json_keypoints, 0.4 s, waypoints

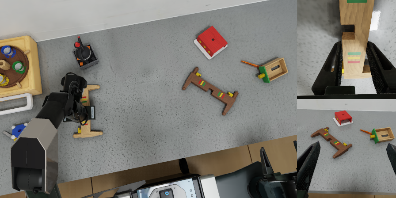R 126 -333 217, 99 -1 -14, 0 -100 1, 89. L 359 232 28, -2 0 -100, -11 -99 0, 32. Camera 199 27 902, 20 -4 -98, -20 -98 0
{"right": {"points": [7.5, -332.0, 234.2, 126.4, -278.0, 216.3, 126.0, -387.2, 217.7]}, "left": {"points": [361.5, 231.8, 148.1, 356.3, 206.4, 28.1, 361.7, 258.0, 28.1]}}

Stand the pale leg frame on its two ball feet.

{"left": {"points": [342.9, 240.9, 167.1, 342.0, 231.8, 47.1, 343.0, 251.8, 47.2]}}
